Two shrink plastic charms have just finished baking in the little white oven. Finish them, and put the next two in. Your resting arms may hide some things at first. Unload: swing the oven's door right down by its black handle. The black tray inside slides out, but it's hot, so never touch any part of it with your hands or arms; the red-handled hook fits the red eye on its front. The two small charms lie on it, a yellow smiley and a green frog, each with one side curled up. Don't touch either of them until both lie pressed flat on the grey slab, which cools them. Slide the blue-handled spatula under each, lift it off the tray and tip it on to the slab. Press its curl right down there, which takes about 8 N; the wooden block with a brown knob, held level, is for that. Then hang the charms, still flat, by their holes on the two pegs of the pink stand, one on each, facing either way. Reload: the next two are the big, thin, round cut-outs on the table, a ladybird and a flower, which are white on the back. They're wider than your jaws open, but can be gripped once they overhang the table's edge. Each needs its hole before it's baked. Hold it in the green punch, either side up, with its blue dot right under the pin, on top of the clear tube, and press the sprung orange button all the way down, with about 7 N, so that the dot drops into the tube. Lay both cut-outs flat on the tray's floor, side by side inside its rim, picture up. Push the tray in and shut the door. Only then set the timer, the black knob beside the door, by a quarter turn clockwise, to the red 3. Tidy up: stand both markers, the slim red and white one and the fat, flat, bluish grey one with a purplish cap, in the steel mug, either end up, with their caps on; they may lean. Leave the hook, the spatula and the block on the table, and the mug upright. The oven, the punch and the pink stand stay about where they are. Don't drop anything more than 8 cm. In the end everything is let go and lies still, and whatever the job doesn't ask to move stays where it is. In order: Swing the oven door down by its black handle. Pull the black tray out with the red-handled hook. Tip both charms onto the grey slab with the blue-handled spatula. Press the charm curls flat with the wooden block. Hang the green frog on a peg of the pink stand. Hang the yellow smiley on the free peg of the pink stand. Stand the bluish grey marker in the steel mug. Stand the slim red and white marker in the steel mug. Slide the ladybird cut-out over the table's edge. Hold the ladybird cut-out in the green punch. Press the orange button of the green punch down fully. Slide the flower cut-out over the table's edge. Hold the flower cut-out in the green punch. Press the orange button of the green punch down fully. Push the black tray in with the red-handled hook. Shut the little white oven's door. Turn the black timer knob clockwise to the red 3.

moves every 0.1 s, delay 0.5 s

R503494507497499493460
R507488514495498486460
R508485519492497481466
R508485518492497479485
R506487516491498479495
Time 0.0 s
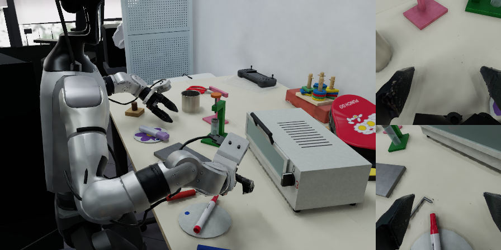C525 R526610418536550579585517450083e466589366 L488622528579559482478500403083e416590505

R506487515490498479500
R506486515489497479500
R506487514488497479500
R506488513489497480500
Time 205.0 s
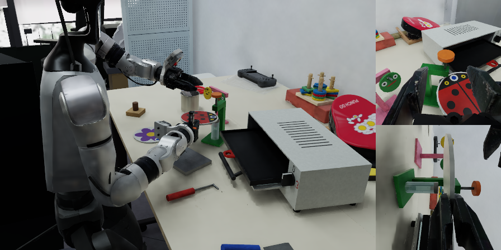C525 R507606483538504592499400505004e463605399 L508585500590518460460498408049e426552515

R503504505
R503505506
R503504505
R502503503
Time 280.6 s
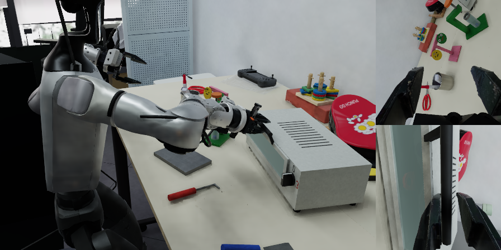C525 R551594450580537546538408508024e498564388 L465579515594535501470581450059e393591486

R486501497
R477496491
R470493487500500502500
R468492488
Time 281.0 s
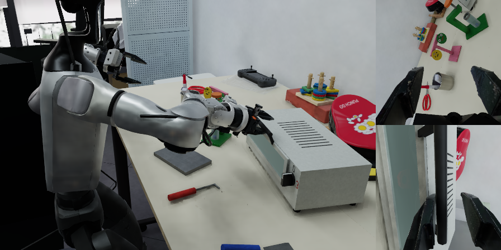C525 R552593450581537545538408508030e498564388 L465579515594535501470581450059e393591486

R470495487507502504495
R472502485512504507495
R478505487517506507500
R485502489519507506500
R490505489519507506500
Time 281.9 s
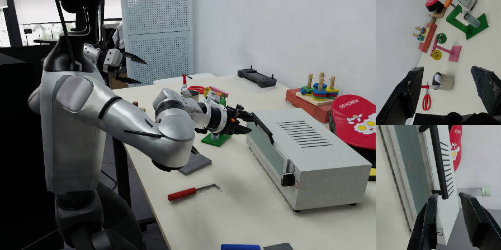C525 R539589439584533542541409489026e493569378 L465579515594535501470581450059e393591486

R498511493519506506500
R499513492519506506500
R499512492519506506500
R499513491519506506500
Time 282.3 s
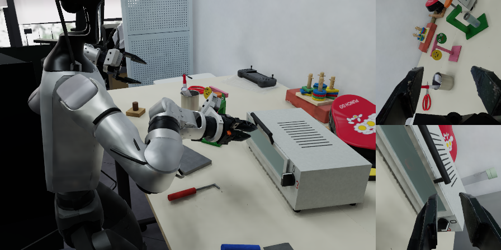C525 R538590434588528539542417464026e487578374 L465579515594535501470581450059e393591486

R499513492520506506500
R500515491521506507500
R500515491522506507500e481511497
R500515491521506506500e482510498
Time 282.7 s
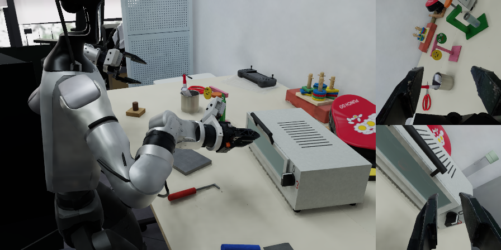C525 R540593430591523535540429442026e480584372 L465579515594535501470581450059e393591486

R499515492520506506500
R499517491520506506500
R500517490521506506500
R500517490520505506500
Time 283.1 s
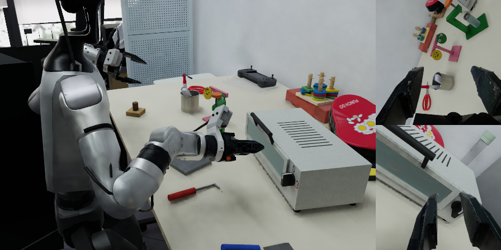C525 R542596424594519530535446423026e473590371 L465579515594535501470581450059e393591486

R498515492518504506500
R497513495514503505500
R495511497512501504500
R494511499510500504500
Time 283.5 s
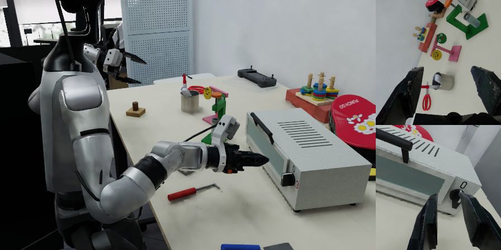C525 R544600419596517523527467410026e468593372 L465579515594535501470581450059e393591486

R494511500509499504500
R494510501508499504500
R494511501508499504500
R494510501508499503500
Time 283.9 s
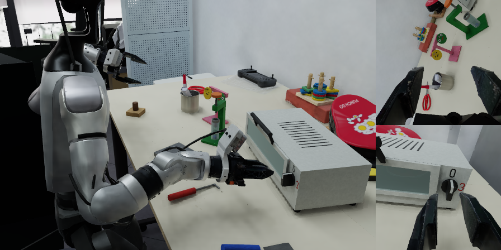C525 R546603414597516517519485403026e464596373 L465579515594535501470581450059e393591486

R493509503506498503500
R492507506504497503500
R492506508503497503500
R492506508502497502500
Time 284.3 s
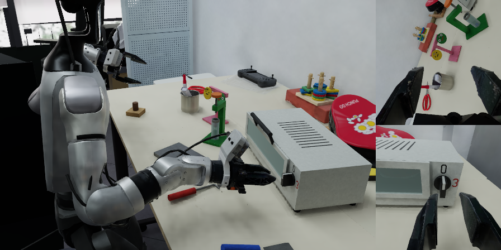C525 R547604410598516514516492402026e462597374 L465579515594535501470581450059e393591486

R492506509502497502500
R492506509502496502500
R493504508502497502500
R496502506502498501500
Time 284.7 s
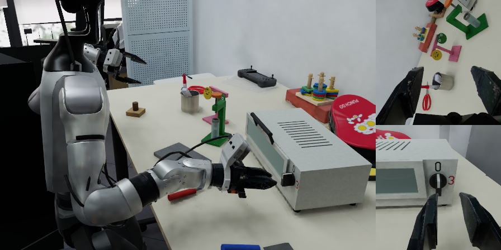C525 R547605409598516513514497401026e461597374 L465579515594535501470581450059e393591486

R498501503
R499501501
hold
hold
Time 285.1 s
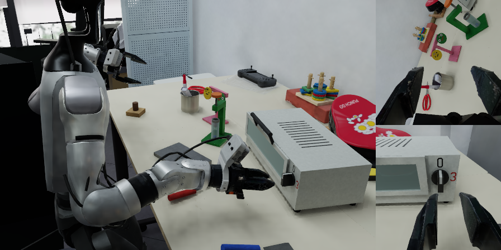C525 R546606410597517514515497401026e460598374 L465579515594535501470581450059e393591486

hold
R507501502
R515502504
R519504504
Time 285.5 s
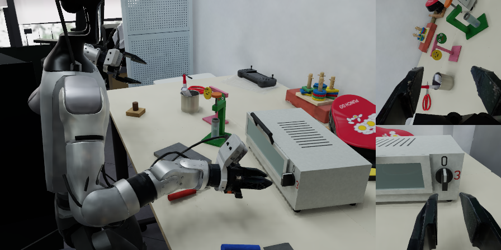C525 R545607411597518516517499401026e460598374 L465579515594535501470581450059e393591486

R517506502
R514505501
R512503501
R511502501
R508501501
R507500500
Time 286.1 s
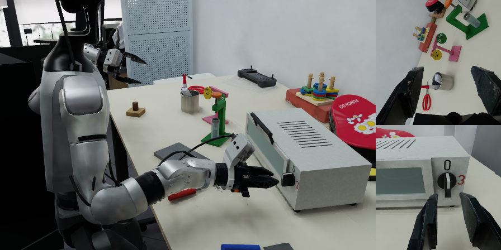C525 R549607413597518517517500401026e464598376 L465579515594535501470581450059e393591486

R508499501
R508499501
R506499500
R503499500
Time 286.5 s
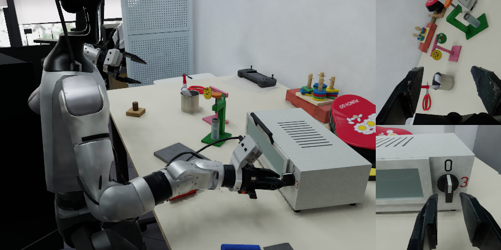C525 R553609413597518517517500401026e466598378 L465579515594535501470581450059e393591486

R502498500
R502497501
R502497501500500499495
R502498500500500499495
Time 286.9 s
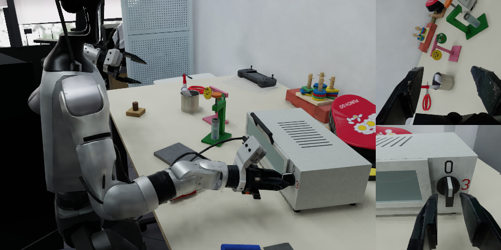C525 R555609413597519517517500401026e468598379 L465579515594535501470581450059e393591486

R501499500500500500494
R501499500500500500494
R500499500500500500494
R500500500500500500494
R500500500500500500494
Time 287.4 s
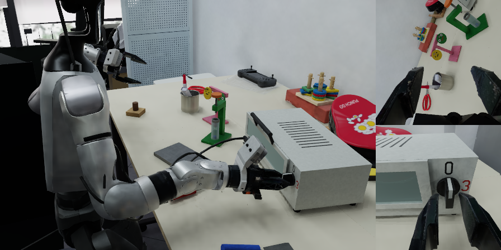C525 R555609413597518517517500401023e468598379 L465579515594535501470581450059e393591486

R500500500500500500495
R500500500500500500495
R500500500500500500495
R500500500500499500495
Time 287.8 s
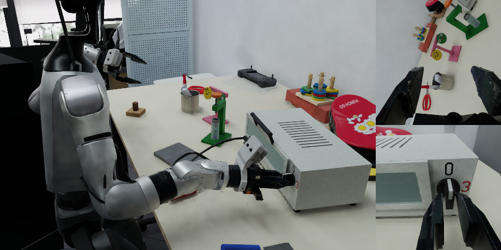C525 R556609413597518517517500401016e468598379 L465579515594535501470581450059e393591486

R500500500500499500495
R500500500507501501507
R500500500514503502500
R500499500520504502500
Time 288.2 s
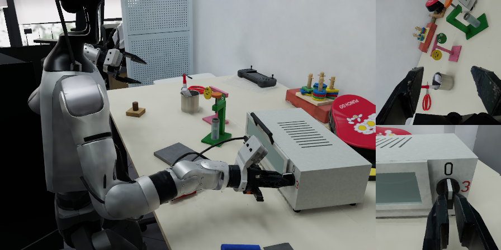C525 R556609413597518516517500401009e468598379 L465579515594535501470581450059e393591486

R500499499521504502500
R500499499521503502500
R500500500521503502500
R500500500521504502500
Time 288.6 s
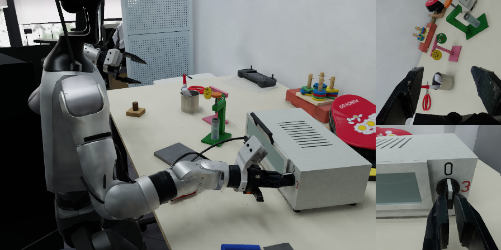C525 R556609413597518517517501401009e468598379 L465579515594535501470581450059e393591486

R500500499522504503500
R500500499521503503500
R500500499521503502500
R500500499521504502500
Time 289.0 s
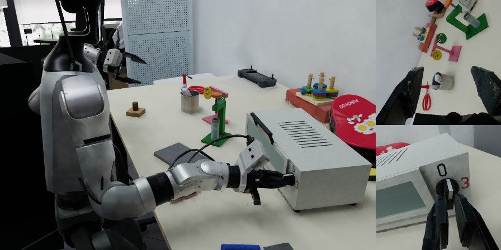C525 R556608413597517516512524404010e466601383 L465579515594535501470581450059e393591486

R500500499522504502500
R500500499522504503500
R500500499521503503507
R500500499521503502500
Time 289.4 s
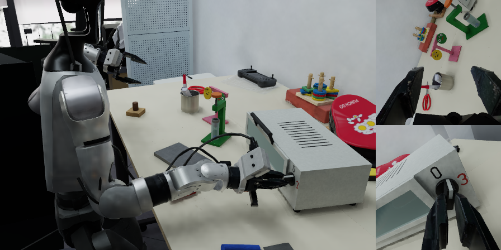C525 R556608413598515516506551414010e465603386 L465579515594535501470581450059e393591486

R500500499521503502500
R500500499522504502500
R500500499522504502500
R500500499521503502500
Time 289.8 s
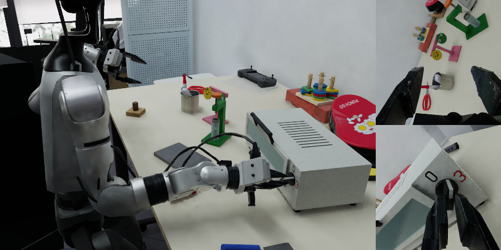C525 R556608413598514516501572430011e463604390 L465579515594535501470581450059e393591486

R500500499521503502500
R500500500521503503500
R501500500522503503500
R500500500521502502500
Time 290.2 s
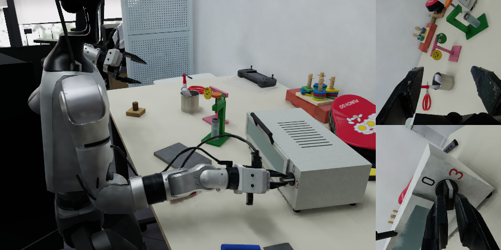C525 R556608413598512515497587451011e462605393 L465579515594535501470581450059e393591486

R500500501521502502500
R500500501514501501500
R500500501507501501500
hold
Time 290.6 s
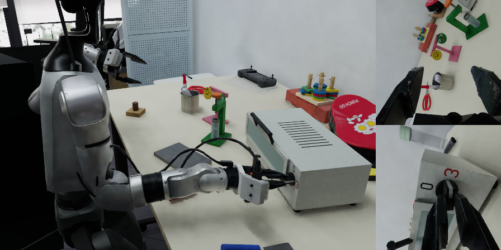C525 R556608413598511515494596472011e461605397 L465579515594535501470581450059e393591486

hold
hold
hold
hold
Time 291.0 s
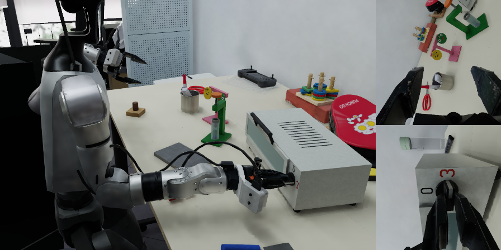C525 R556608412599509514491600496010e461606399 L465579515594535501470581450059e393591486

hold
hold
hold
hold
R500500501500499500516
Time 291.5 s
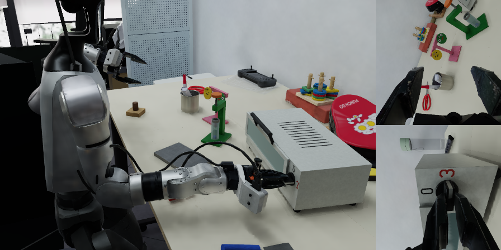C525 R556608412599509514491600497010e461606399 L465579515594535501470581450059e393591486

R500500501500499500516
R500500504500498499510
R499501504
R499501503
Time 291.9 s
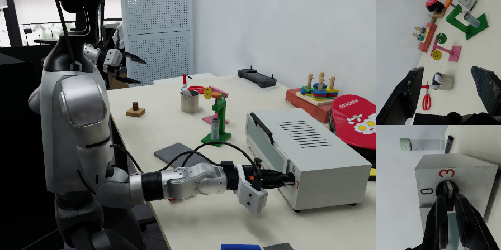C525 R556608412599509514491600497010e461606399 L465579515594535501470581450059e393591486

R500500502
hold
R491500500
R482499498
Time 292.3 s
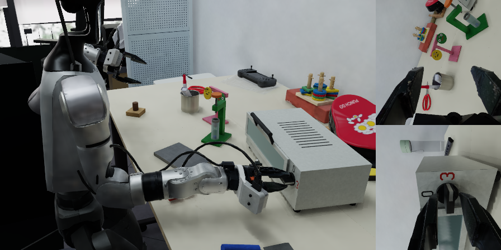C525 R556608411599509513491600497026e461606399 L465579515594535501470581450059e393591486

R477496496
R477494498
R473486498
R481488499e482500496 Le500500500
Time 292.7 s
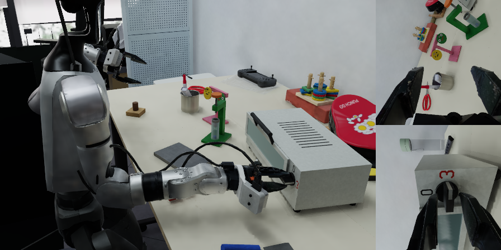C525 R556608412599509514491600497026e461606399 L465579515594535501470581450059e393591486

R478481498
R486488499e488499493 Le500500500
R479483497
R486489499e488498493 Le500500500
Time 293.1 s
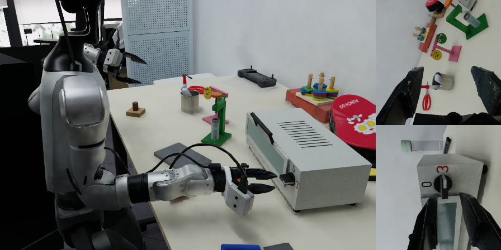C525 R549608411599510513491600498026e454607399 L465579515594535501470581450059e393591486

R478484497
R485490498
R490493498
R498498499
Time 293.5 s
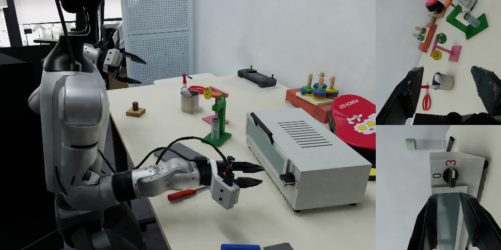C525 R541603410599509514491600497026e446606397 L465579515594535501470581450059e393591486

R498501498
R499502498
R499501498
R499501499
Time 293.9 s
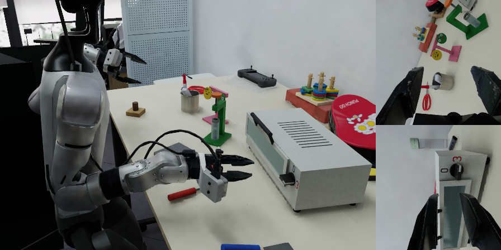C525 R535599410599508514492600497026e441605395 L465579515594535501470581450059e393591486

hold
hold
hold
hold
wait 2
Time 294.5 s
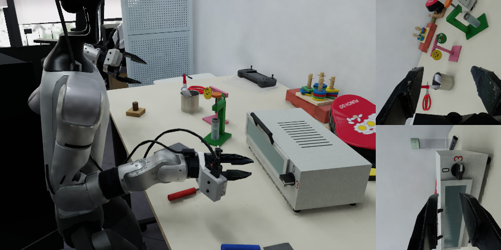C525 R535598410599509514492600497026e441605395 L465579515594535501470581450059e393591486

hold
hold
hold
hold
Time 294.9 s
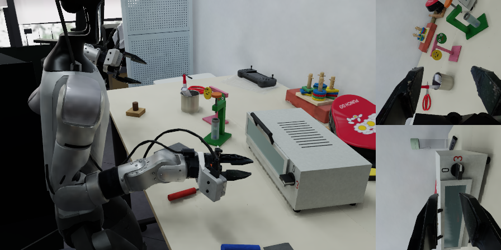C525 R535599410599509514492600497026e441605395 L465579515594535501470581450059e393591486

hold
hold
hold
hold
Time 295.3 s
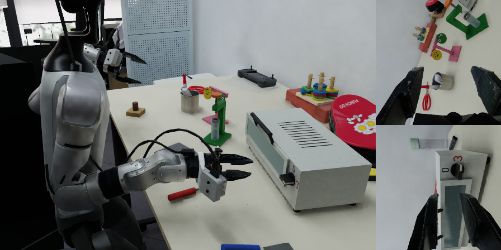C525 R535599410599509514492600497026e441605395 L465579515594535501470581450059e393591486

done
